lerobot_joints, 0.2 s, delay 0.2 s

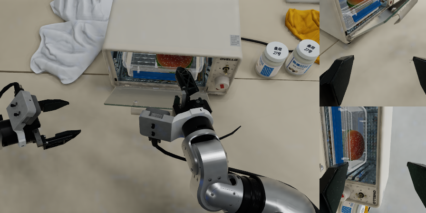R joints -61 -37 50 -32 -52 65 50, 372 -43 185, 92 25 -30, 31 -1 95, 70. L joints -35 68 -9 15 -45 18 -62, 331 182 116, 45 -81 -37, -87 -49 2, 70. Camera 92 -13 654, 45 1 -89, 3 -100 0
{"right_j1.pos": -61.4, "right_j2.pos": -37.4, "right_j3.pos": 49.9, "right_j4.pos": -32.1, "right_j5.pos": -51.9, "right_j6.pos": 65.2, "right_j7.pos": 49.5, "right_grip.pos": 85, "left_j1.pos": -34.9, "left_j2.pos": 67.8, "left_j3.pos": -8.9, "left_j4.pos": 14.6, "left_j5.pos": -45.4, "left_j6.pos": 18.5, "left_j7.pos": -62.4, "left_grip.pos": 85}

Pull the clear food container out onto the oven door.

{"right_j1.pos": -56.2, "right_j2.pos": -33.9, "right_j3.pos": 48.8, "right_j4.pos": -25.5, "right_j5.pos": -47.9, "right_j6.pos": 59.5, "right_j7.pos": 41.6, "right_grip.pos": 85, "left_j1.pos": -34.9, "left_j2.pos": 67.8, "left_j3.pos": -8.9, "left_j4.pos": 14.6, "left_j5.pos": -45.4, "left_j6.pos": 18.5, "left_j7.pos": -62.4, "left_grip.pos": 85}
